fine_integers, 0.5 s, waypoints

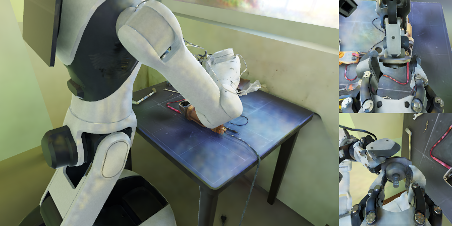R 385 40 193, -7 89 -44, 2 -44 -90, 39. L 383 62 189, 8 -88 -47, -100 -9 0, 59. Camera -336 -725 649, 53 65 -55, 77 -64 0
38510,4046,19268,-20289,-622,639,3887,38324,6221,18886,16375,-15018,9911,5924

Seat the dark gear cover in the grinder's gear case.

38520,4045,19279,-20296,-608,632,0,38335,6217,18897,16375,-15013,9917,8576
